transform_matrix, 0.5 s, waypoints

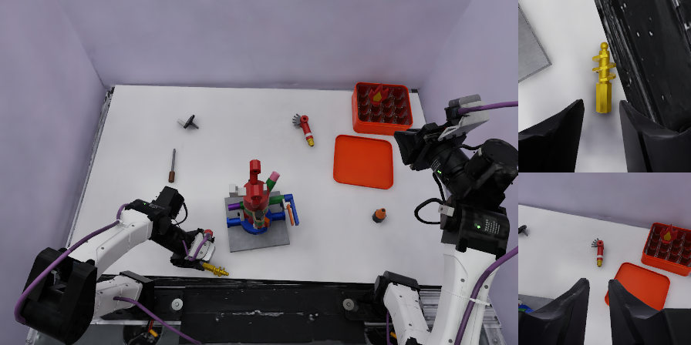R 261 -282 402, 95 30 -12, 30 -95 -8, 17. L 104 153 53, -26 -71 -66, -94 33 2, 33. Camera -166 15 965, 51 0 -86, 0 -100 0
right matrix: 0.136 0.296 0.945 0.261 -0.038 -0.952 0.303 -0.282 0.990 -0.077 -0.119 0.402; gripper: 0.017
left matrix: -0.202 -0.944 -0.261 0.104 -0.625 0.330 -0.707 0.153 0.754 0.021 -0.657 0.053; gripper: 0.033

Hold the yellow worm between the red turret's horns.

right matrix: 0.136 0.296 0.945 0.261 -0.038 -0.952 0.303 -0.283 0.990 -0.077 -0.119 0.402
left matrix: -0.207 -0.929 -0.305 0.104 -0.559 0.369 -0.743 0.158 0.803 0.017 -0.596 0.055
